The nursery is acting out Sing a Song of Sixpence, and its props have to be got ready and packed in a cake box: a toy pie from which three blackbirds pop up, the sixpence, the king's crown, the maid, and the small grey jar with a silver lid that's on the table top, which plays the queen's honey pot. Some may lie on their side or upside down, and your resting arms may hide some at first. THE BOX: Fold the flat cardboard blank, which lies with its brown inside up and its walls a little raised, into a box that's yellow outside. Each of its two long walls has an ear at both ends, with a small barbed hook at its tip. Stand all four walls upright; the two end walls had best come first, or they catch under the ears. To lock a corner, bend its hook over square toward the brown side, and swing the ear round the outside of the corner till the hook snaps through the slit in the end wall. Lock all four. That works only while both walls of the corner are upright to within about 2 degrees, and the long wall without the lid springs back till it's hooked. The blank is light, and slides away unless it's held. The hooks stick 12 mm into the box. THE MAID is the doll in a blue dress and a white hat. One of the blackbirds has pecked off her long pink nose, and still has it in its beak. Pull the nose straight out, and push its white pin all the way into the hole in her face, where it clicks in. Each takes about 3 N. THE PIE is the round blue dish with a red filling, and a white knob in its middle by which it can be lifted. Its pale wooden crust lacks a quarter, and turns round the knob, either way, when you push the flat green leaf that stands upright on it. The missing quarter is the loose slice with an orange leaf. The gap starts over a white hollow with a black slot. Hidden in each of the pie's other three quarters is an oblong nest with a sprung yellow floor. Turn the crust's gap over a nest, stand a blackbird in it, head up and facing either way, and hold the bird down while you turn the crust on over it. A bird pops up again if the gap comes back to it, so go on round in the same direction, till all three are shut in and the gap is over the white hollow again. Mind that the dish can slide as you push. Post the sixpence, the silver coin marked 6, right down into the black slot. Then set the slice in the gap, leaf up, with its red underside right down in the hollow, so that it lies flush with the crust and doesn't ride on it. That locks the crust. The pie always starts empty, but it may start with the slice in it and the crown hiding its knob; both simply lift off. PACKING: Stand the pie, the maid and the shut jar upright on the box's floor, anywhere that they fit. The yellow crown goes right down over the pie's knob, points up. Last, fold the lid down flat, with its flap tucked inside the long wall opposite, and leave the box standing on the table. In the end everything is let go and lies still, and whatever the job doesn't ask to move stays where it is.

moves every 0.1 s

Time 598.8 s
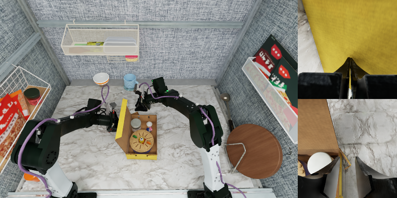C550 R481670379410543505505500600028 L472677348587547516548412500000

R501508494
R501507495
R501507496
R501507496
R500507496
R500506496
R500506496
R500507496
R500506496
R500506496
R500506496
R500506496
R500506496
R500506496
R501506497
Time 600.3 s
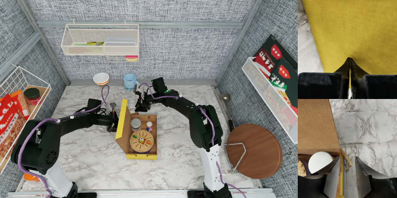C550 R481671378410543504504500600028 L473677347587547517548412500000

R501505497
R501504498
R501504498
R501504498
R501504499
R501503499
R500503499
R501503499
R501503499499500500515
R501503499499500500515
